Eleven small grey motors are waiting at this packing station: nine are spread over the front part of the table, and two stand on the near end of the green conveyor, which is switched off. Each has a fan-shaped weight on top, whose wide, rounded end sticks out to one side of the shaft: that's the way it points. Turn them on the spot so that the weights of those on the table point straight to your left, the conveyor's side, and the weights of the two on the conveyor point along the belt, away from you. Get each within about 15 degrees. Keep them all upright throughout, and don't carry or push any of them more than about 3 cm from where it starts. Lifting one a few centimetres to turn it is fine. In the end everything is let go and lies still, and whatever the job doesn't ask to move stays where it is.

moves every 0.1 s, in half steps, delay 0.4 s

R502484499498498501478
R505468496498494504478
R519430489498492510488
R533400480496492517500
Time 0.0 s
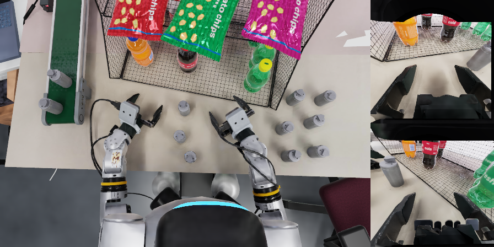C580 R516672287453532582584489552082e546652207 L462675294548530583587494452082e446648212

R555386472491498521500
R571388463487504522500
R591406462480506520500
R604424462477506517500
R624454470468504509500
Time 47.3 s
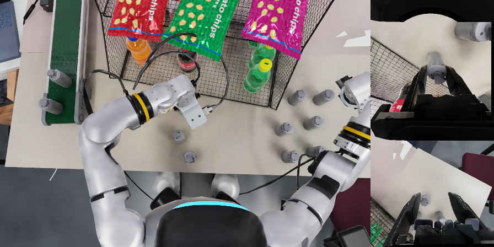C580 R598650292550582527546501411059e568619240 L488666291500600495418497443034e454606261

L500504503502480499490
L503502503502492499490
hold
hold
hold
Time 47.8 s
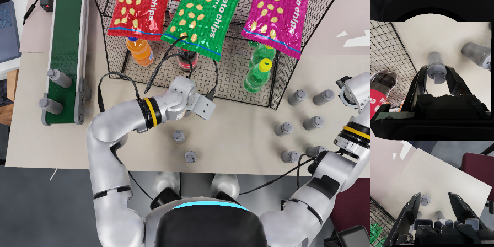C580 R598650292550582527546501411059e568619240 L487668289502600495456496410034e457608261

L501500502502500499526
L501498502502500499526
L502482499499502498518
L500466497499502496500
L504434468494500487500
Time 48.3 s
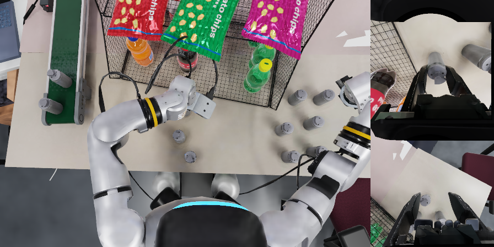C580 R598650292550582527546501411059e568619240 L487668289502600495458496409038e457608261

L509410437488498476500
L514422396484496469500
L518446367483496465500
L513476355484496466500
L509490356487496472500
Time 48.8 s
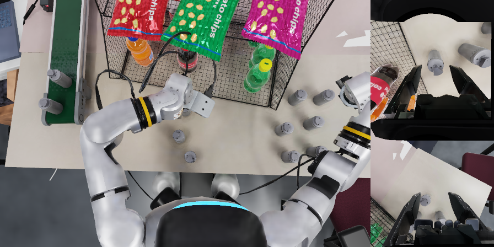C580 R598650292550582527546501411059e568619240 L486663289505600495458498409059e454606261

L503498392493498482500
L496500427498498488500
L494500465
L496500483
L497500497
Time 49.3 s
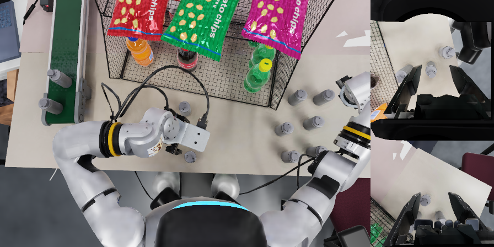C580 R598650292550582527546501411059e568619240 L488654260531594484464496407059e440607254

L499502496
L497502497
L499502496
L497502497
L499502496
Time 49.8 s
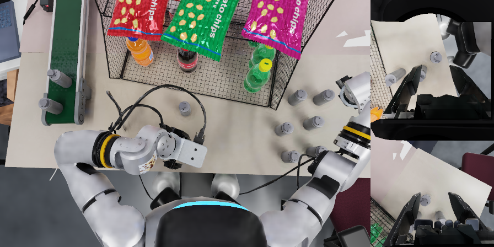C580 R598650292550582527546501411059e568619240 L488654254535592485465498406059e439611253

hold
hold
hold
hold
L505518496
L510536494
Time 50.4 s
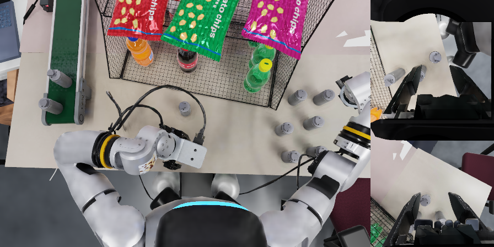C580 R598650292550582527546501411059e568619240 L488654254535592484465497406059e439612252

L518556493
L522566495
L517556499504500502489e517522504
L513542502504500502489e512510505
L506522500501500502471
L503510497500500500476
L502502499500500500487
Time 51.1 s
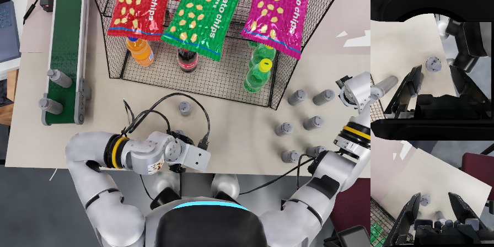C580 R598650292550582527546501411059e568619240 L490663251535592483464496407059e441617252

L502502499500500500492
L500502497500500500492
L500502497500500500492
L500494497500512500490
L500484497500524500490
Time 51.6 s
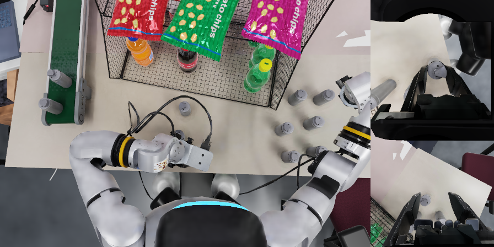C580 R598650292550582527546501411059e568619240 L492668252534593485465497406034e442618253

L500484497499554498490
L503486500500578497490
L500496497500600497490
L499500493500608500490
L495502497502610499490
L494500500502612499490
L494504502502602499490
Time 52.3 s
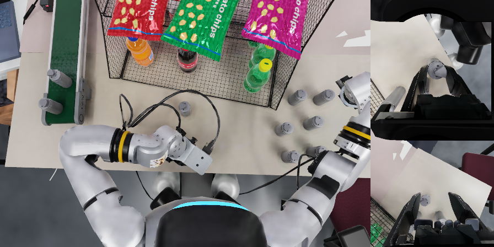C580 R598650292550582527546501411059e568619240 L492665252527593473436497423034e442610255

L495508504502592499490
L495510507503564500490
L495510507504544499490
L498504507503522497490e514486507
L501500504502510499490e510484505
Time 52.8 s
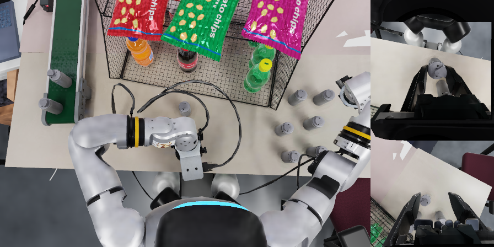C580 R598650292550582527546501411059e568619240 L495666251503592461401497486034e448608258

hold
hold
hold
hold
hold
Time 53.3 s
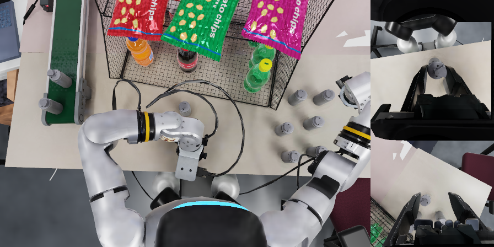C580 R598650292550582527546501411059e568619240 L495668251490592463402498520034e453608260

hold
L503498503500498500526
L503498503500498500526
L502486509499488498518
L502476512495478497500
L491452529495446494500e459456485
L480434541494424492500e439444471
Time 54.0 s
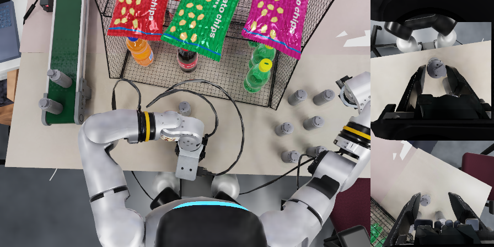C580 R598650292550582527546501411059e568619240 L495668252490592463402497519049e452607260

L456428550496402493500
L445434549499396493500
L431438558505392496500
L427444559507392499500
L418452561507390502500
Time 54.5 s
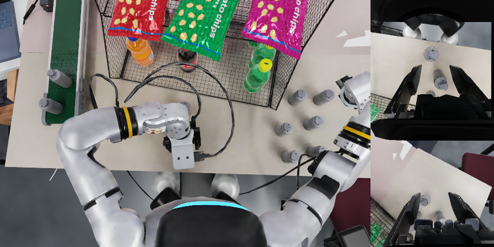C580 R598650292550582527546501411059e568619240 L489660259506592461401499483059e444600256

L412456564505390503500
L409462566504388505500
L404466569503386503500
L401472569503384503500
L398474568501384502500
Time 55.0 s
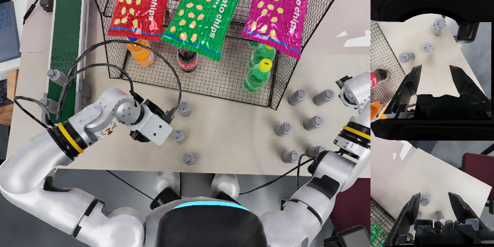C580 R598650292550582527546501411059e568619240 L471648270530593480441502420059e429592241

L399476567503384500500
L398476565504382499500
L403480562506382498500e510514531
L403480559506382495500e517518538
L408480552512382492500
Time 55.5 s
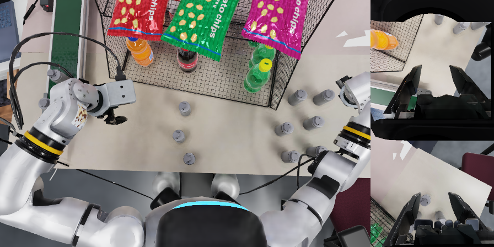C580 R598650292550582527546501411059e568619240 L447641282530595512530503405059e427589235

L412476551518382493500
L423486536516392494500
L434488530516402494500
L446490520516416494500
L455492515517424496500
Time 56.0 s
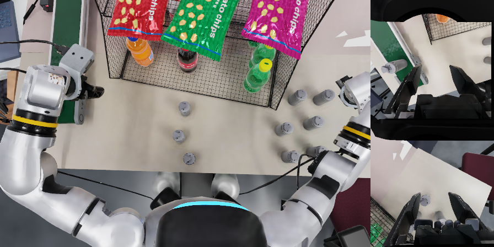C580 R598650292550582527546501411059e568619240 L428639293508593536592507462059e430592243

L462492514518428500500
L470488517521430500500
L472484516528420505500
L471482512533410511500
L481478508535408517500
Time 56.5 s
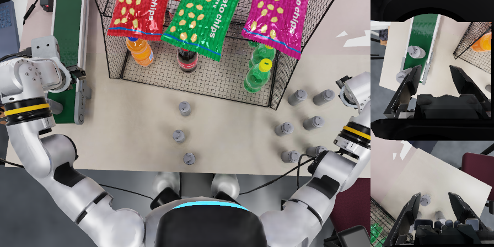C580 R598650292550582527546501411059e568619240 L417639298480588543595507530059e434598249

L486470502537412521500
L487474498527434519500
L488478495520454517500e511514507
L489482496512476511500e505504503
L494486500506490508500
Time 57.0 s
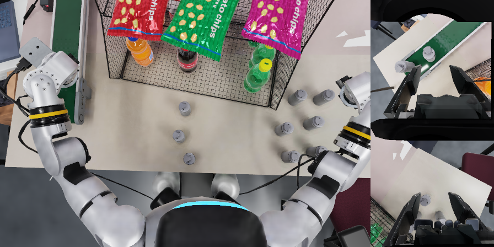C580 R598650292550582527546501411059e568619240 L414640301447577535560504580059e434608249

L494490500
L497492500
L496492501
L498492501
L498492501
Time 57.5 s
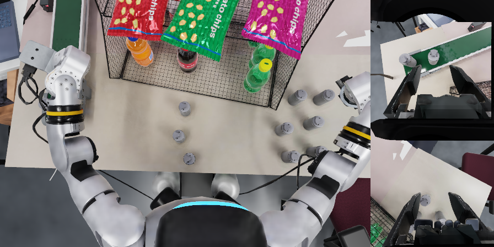C580 R598650292550582527546501411059e568619240 L413638301434570527537499593059e436612250

L498494501
L498496501
hold
hold
hold
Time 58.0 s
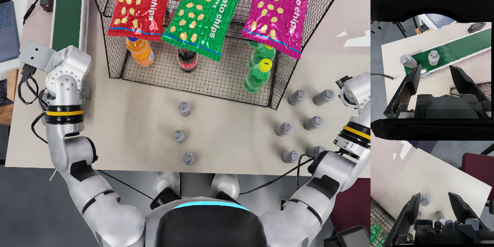C580 R598650292550582527546501411059e568619240 L413638301432569527537500593059e436612250

hold
L488514505
L474528509
L459544514
L453552516
L459548514
L465542509
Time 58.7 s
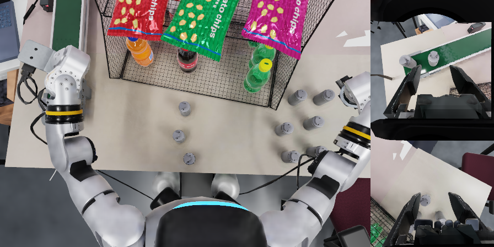C580 R598650292550582527546501411059e568619240 L411638302433569527537499593059e436611250

L477528504497500503489
L486518499497500503489
L493508498497500503471
L497504500497502503476
L499502498497500503487
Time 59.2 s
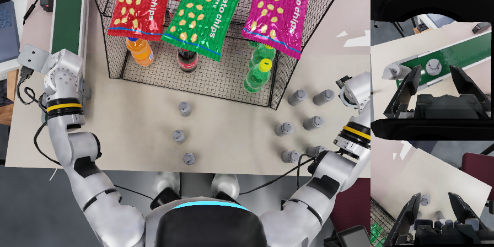C580 R598650292550582527546501411059e568619240 L404647305433569528536498593057e438610253

L501502502498502504492
L500502500498502504492
L501502502500502503492
L501494502498508501490
L501484502500514500490
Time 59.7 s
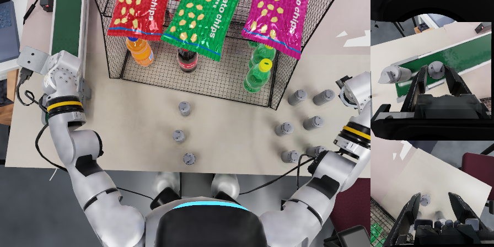C580 R598650292550582527546501411059e568619240 L402649305433569527536498593034e439610253

L503484503499542498490
L505484506502564499490
L515488511502582499490e452506449
L526492518502590496490e464494457
L520490514500584497490
